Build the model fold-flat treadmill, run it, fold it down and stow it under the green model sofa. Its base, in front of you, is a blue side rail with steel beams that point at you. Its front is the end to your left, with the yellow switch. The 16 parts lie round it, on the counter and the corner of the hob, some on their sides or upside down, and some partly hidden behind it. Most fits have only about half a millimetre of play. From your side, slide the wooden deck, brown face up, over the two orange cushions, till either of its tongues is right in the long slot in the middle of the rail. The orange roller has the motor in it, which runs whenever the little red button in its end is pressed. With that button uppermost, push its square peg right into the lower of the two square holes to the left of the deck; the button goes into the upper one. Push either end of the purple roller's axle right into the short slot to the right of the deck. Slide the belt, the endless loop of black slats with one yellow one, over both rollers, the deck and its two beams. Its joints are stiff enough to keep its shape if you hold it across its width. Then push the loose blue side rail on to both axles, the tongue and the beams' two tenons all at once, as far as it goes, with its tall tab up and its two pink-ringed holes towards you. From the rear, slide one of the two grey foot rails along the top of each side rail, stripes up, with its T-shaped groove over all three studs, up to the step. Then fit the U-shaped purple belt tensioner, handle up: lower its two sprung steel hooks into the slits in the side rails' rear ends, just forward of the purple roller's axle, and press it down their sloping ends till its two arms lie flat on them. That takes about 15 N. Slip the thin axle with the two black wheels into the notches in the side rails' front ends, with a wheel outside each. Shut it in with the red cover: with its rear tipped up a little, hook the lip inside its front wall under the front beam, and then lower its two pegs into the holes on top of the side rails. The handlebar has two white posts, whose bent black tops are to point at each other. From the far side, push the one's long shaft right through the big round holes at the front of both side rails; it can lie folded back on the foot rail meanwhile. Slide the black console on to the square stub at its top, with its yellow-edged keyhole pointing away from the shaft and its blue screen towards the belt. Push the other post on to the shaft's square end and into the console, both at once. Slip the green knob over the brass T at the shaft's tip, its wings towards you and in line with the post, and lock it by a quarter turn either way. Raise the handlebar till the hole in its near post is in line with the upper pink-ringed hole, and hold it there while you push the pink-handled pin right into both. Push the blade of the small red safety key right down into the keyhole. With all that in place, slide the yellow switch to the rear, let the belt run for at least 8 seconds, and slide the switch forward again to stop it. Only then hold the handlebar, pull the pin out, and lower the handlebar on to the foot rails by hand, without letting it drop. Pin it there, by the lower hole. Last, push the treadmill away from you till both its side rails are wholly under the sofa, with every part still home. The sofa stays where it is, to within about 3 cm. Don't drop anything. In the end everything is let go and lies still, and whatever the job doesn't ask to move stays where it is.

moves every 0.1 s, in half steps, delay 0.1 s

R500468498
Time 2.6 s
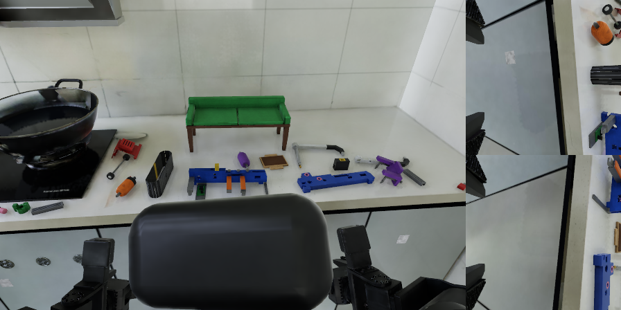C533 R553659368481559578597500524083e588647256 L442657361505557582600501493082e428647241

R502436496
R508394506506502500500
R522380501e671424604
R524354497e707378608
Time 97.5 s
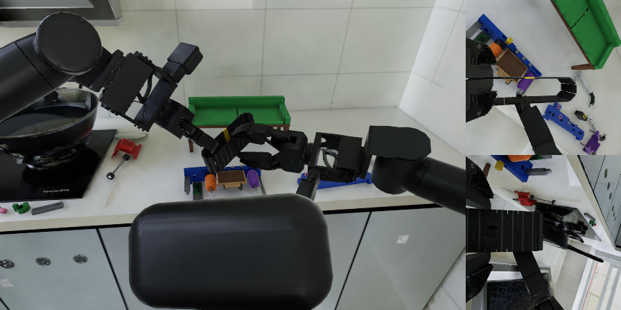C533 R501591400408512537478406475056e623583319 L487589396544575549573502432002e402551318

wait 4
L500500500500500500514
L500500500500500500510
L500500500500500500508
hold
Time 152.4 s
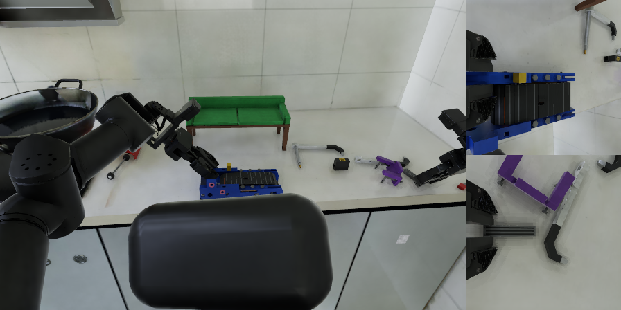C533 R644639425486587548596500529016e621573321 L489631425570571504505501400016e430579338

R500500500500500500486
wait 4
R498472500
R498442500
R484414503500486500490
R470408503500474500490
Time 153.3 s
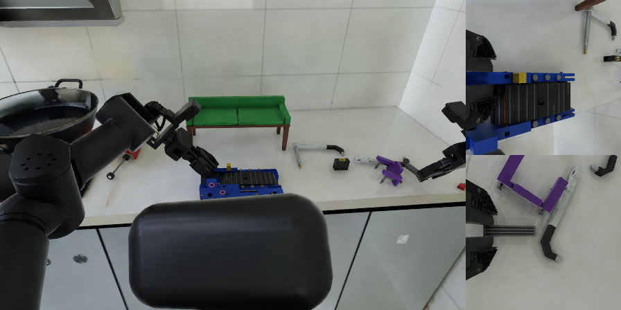C533 R643630424483587546594501533016e620570321 L489631425570571504505501400016e430579338

R456416504502468500490
R444428505502464500490
R436448505500466498490
R434460505500470498490
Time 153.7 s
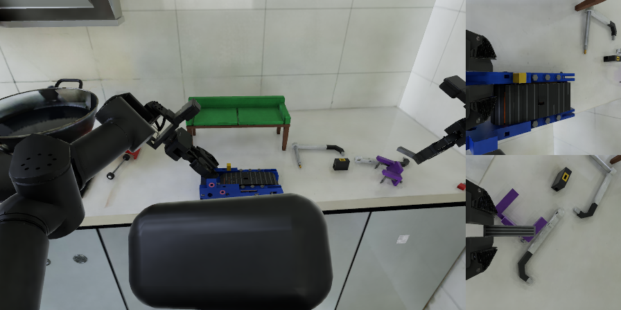C533 R632615425473587542584500554016e618565323 L489631425570571504505501400016e430579338

R438468501500474500490
R436474503502476500490
R430480503500476498490e496502506
R426482502500474500490e492504510
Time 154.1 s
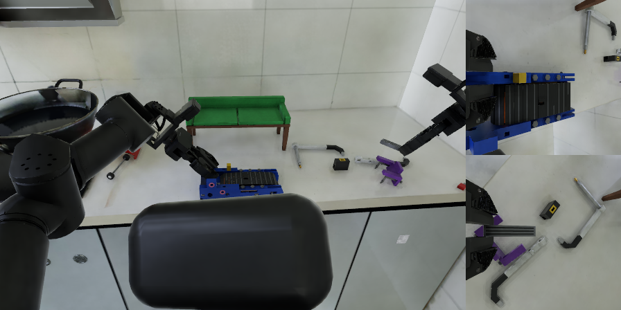C533 R619610425467587536573500568016e617563324 L489631425570571504505501400016e430579338

R446486505500484502490
R452492504500486500490
R440494501500482500490
R422490502500476500490
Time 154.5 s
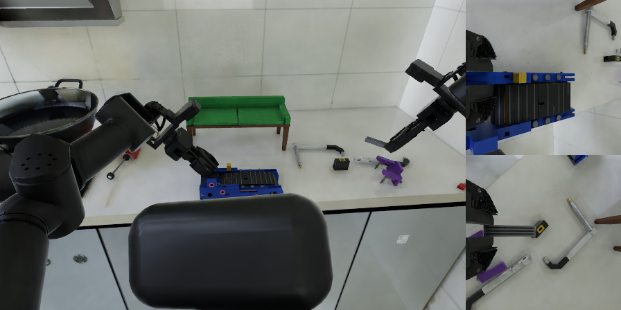C533 R607608426462587532564500577016e615563325 L489631425570571504505501400016e430579338

R448492501500484500490
R450498502500484500490
R440500501500482500490
R420500502500476500490
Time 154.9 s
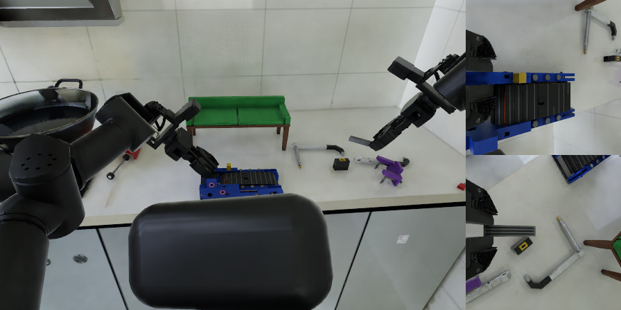C533 R596607426458587527554500584016e613562327 L489631425570571504505501400016e430579338

R448500501500484500490
R452504500500486500490
R440508501500482500490
R422510502500476500490
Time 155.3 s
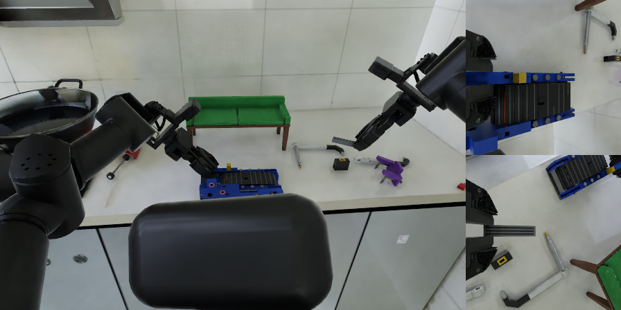C533 R584607427455587521543500590016e611562330 L489631425570571504505501400016e430579338

R450506500500484500490
R454510500500486500490
R442514501500482500490
R424518500500476500490e473518525
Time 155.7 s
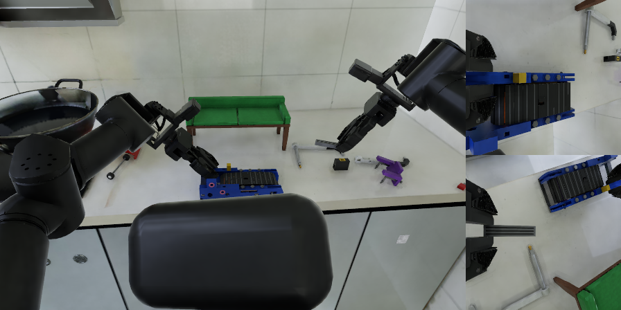C533 R572610427453587515531500595016e607563333 L489631425570571504505501400016e430579338

R454510500500486502490e483516517
R454514500500486502490
R444520501500480500490
R428528501498474500490
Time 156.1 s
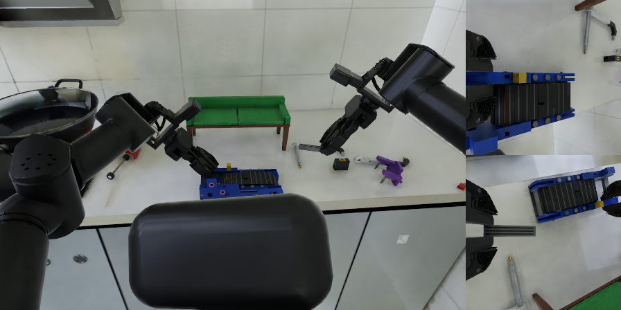C533 R560613427451587509518500598016e602566337 L489631425570571504505501400016e430579338

R458520502498484500490
R466524502500486500490
R456532502500480500490
R446536497500478500490
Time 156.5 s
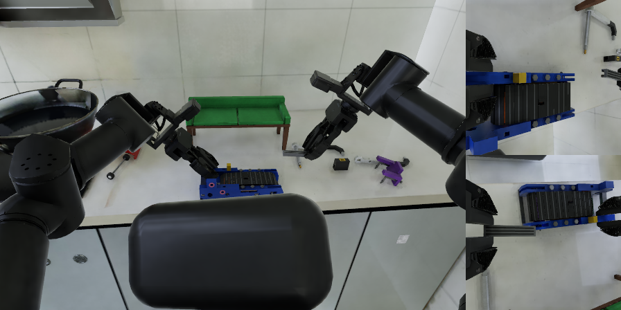C533 R550618427450587502503500600016e596568341 L489631425570571504505501400016e430579338

R468524500500486500490
R482520501
R482524501
R480524499500498500490
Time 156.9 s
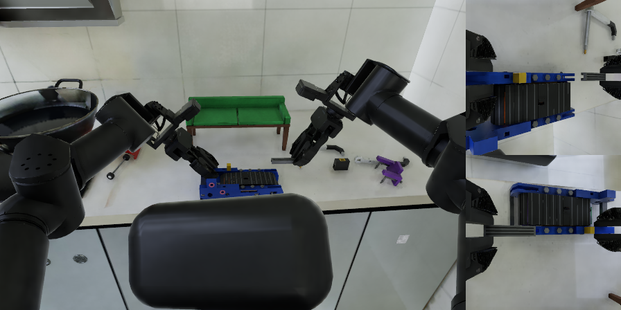C533 R545623427450587499497500600016e592571344 L489631425570571504505501400016e430579338

R480520497
R484516499
R490510500
R490506500
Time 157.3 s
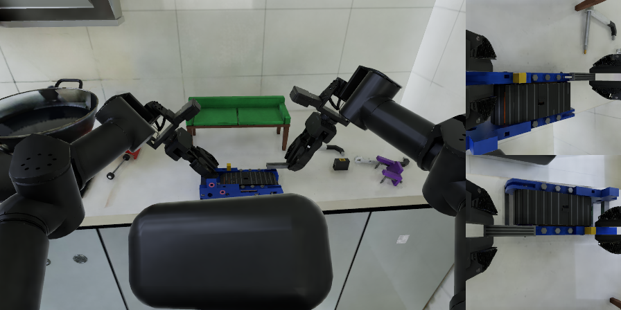C533 R542626427450587498496500600016e591572344 L489631425570571504505501400016e430579338

R490506500
R488508497
R488508497
R486508499
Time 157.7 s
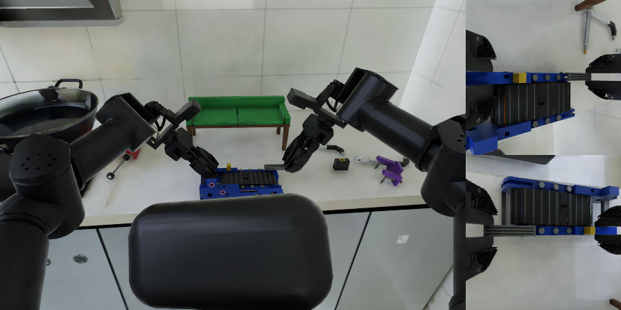C533 R540627427450587498496500600016e591572344 L489631425570571504505501400016e430579338

R490504500
R494502500
hold
hold
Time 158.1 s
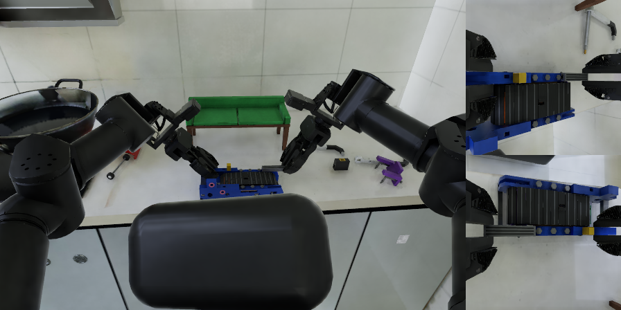C533 R539628427450587498496500600016e590573344 L489631425570571504505501400016e430579338

hold
R494500500
R490500500500498498490
R490500498
R490500500
R490500500
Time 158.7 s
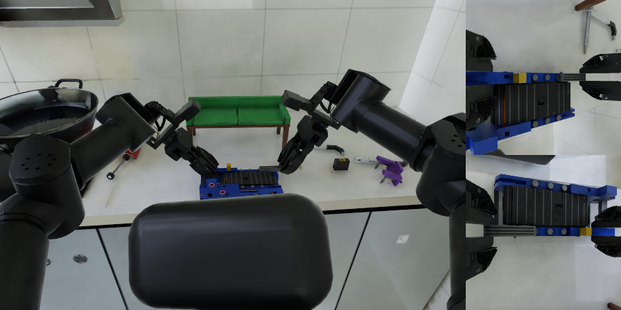C533 R537628427451587498495500600016e589573345 L489631425570571504505501400016e430579338

R488500499
R488498499
R486498499
R486500499
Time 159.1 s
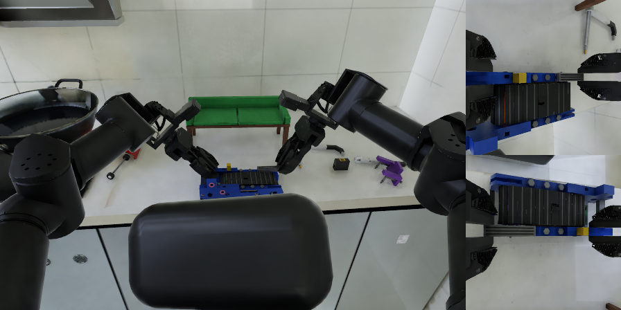C533 R535628427451587498495500600016e588573345 L489631425570571504505501400016e430579338

R492500500
R496498500
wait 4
R500498500500500498514
R502496502500500500512
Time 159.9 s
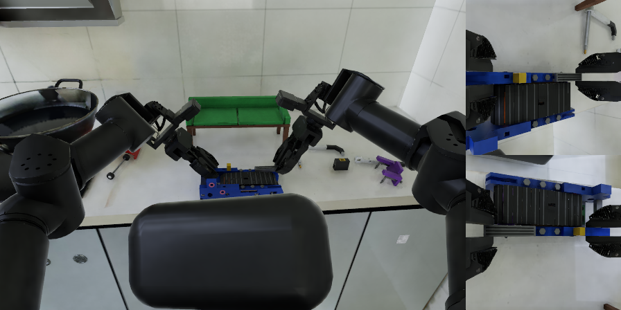C533 R534628427451587498496500600016e587572345 L489631425570571504505501400016e430579338

R500496502500500500509
hold
R508498500
R516498499
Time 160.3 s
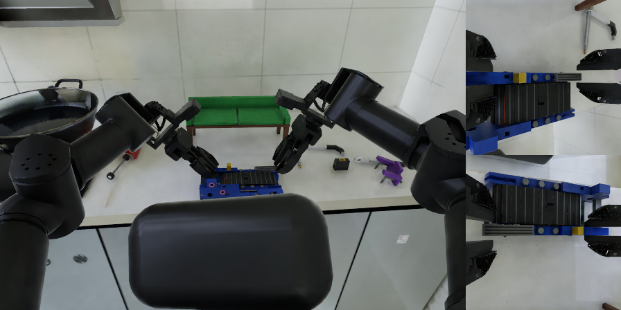C533 R534628427451587498495500600026e587572345 L489631425570571504505501400016e430579338

R520498501
R518498501
R514498501
R518498501
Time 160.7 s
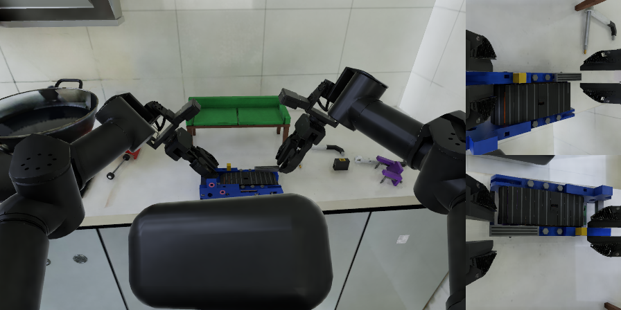C533 R536627427451587498495500600026e588572345 L489631425570571504505501400016e430579338

R516500501
R512500501500500500475
R506502500500500500475
R506502500500502500483
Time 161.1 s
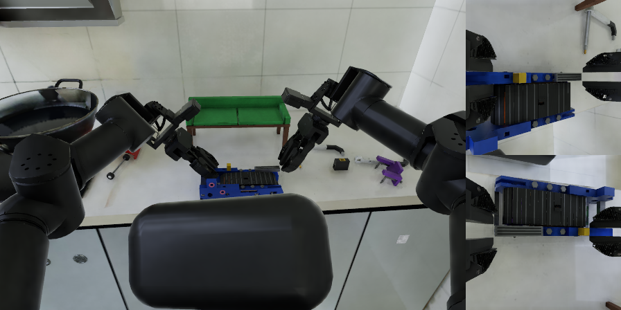C533 R538627427451587498495500600002e589572345 L489631425570571504505501400016e430579338

R504502500
hold
hold
hold
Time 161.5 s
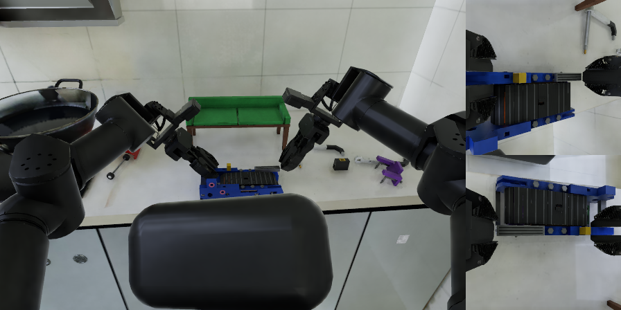C533 R538627427451587498496500600000e589572345 L489631425570571504505501400016e430579338

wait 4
R498504498
R492506498
R490506498
R488504499
R486502499
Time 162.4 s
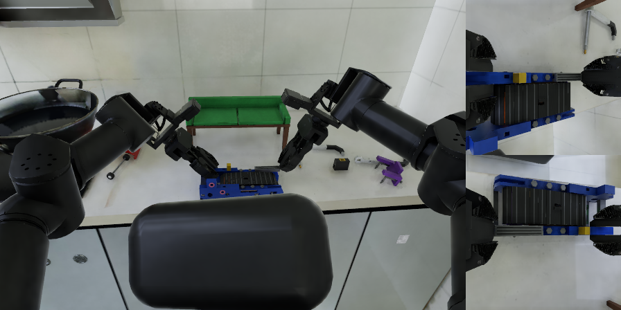C533 R537627427451587498496500600000e589572345 L489631425570571504505501400016e430579338

R486502499
R490502500
R488500497
R486500497
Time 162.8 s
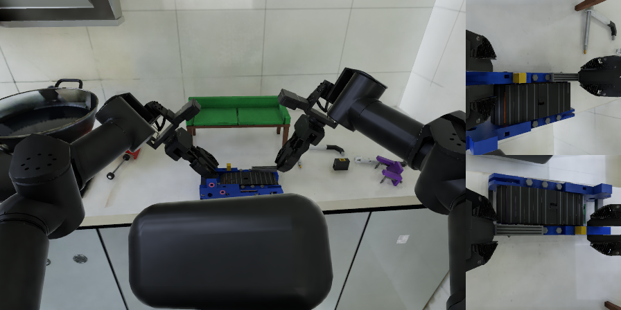C533 R535628427451587498496500600000e588572345 L489631425570571504505501400016e430579338

R484500499
R486500499
R488498499
R488498499
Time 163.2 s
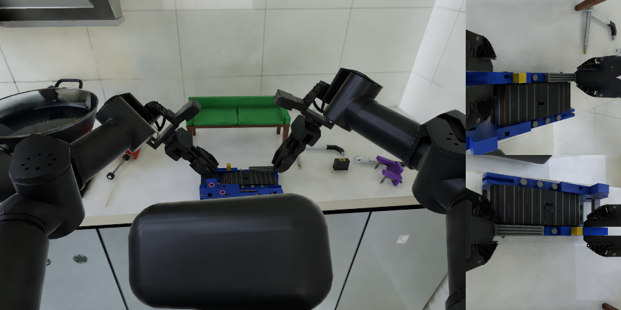C533 R533628427451587498496500600000e587572345 L489631425570571504505501400016e430579338

R484498499
R486498499
R486498499
R486498499
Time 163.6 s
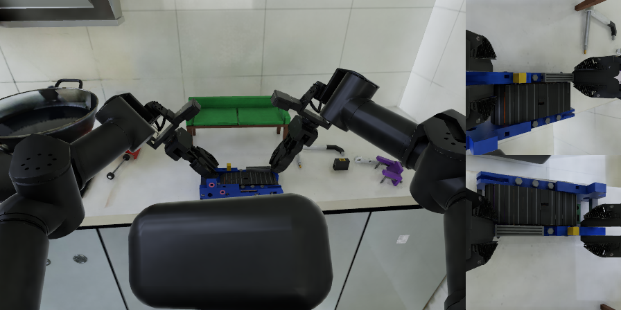C533 R531628426451587498496500600000e587572346 L489631425570571504505501400016e430579338

R484496499
R486496499
R486496499
R484496499
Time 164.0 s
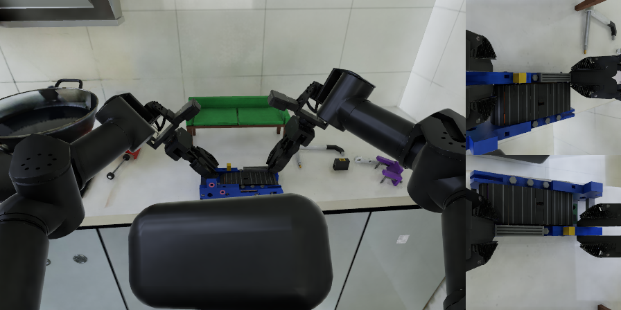C533 R528628426451587498496500600000e585572346 L489631425570571504505501400016e430579338

R482496499
R486498499
R488498499
R486498499
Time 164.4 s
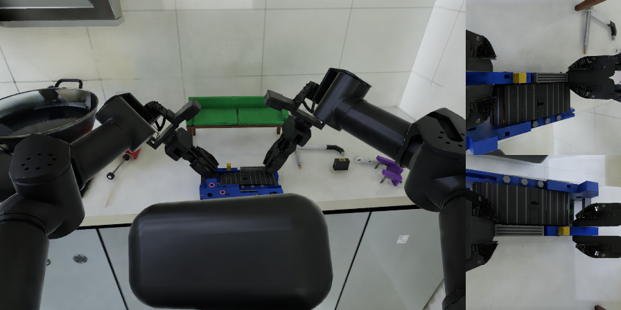C533 R526628426451587498496500600000e584572346 L489631425570571504505501400016e430579338

R482498499
R482498499
R490498500
R500500500
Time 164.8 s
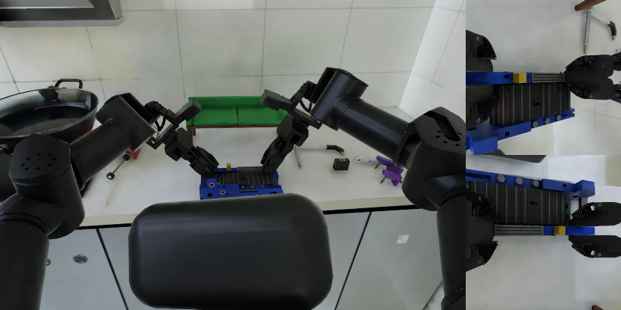C533 R525628426451587498497500600000e584572347 L489631425570571504505501400016e430579338

hold
hold
hold
R498500500500500500528 L502502498500502500520
R500500500500500500528 L502502498500502500520
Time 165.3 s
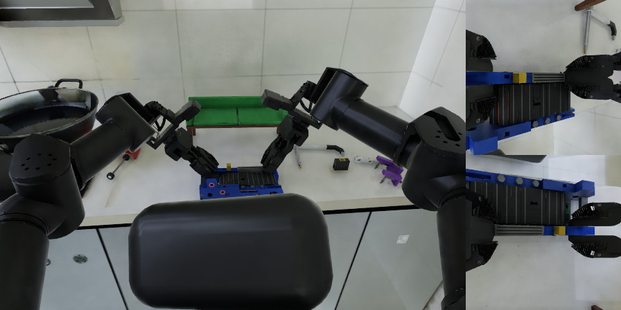C533 R525628426451587498496500600004e584572347 L489631425570571504505501400017e430579338

R500500500500500500523 L500500500500500500518
R498500500500500500510 L492498504500498500508
L492498504
L492498502
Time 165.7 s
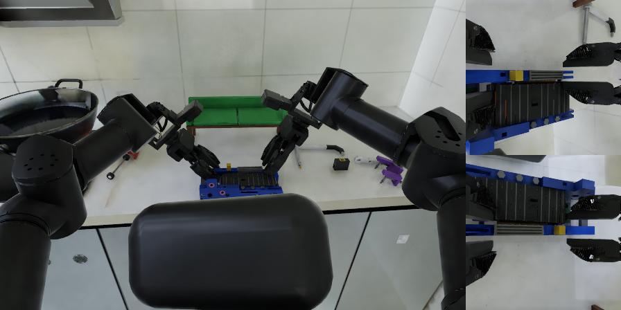C533 R525628426451587499496500600027e584572347 L490631424570571503504501400034e430579338

L492498502
L492498502
R508488498 L482488501
R516474499 L472476501
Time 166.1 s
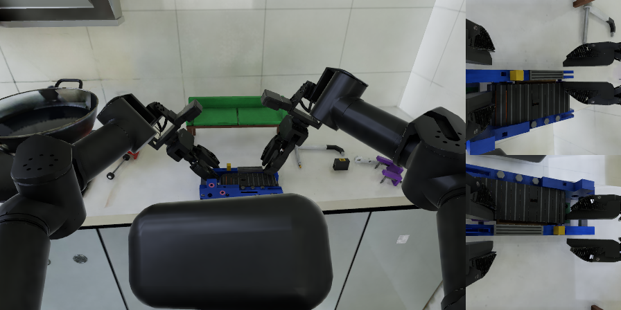C533 R525628426451587498496500600028e584571347 L490631424570571503503501400034e429578338

R526456503 L458460500
R530446505 L452452498
R522464505 L438454495500494504500
R510486504 L432460493500492510500
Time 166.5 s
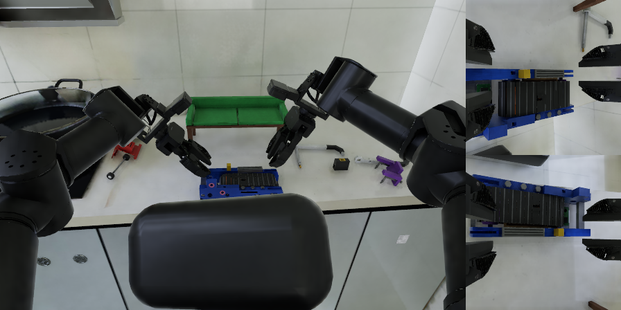C533 R529619426451587498496500600028e585569346 L481624423570572503504500400034e424575336

L442468493500492508500
L440476489500492508500
L431482485498492510500
L423480486497492512500
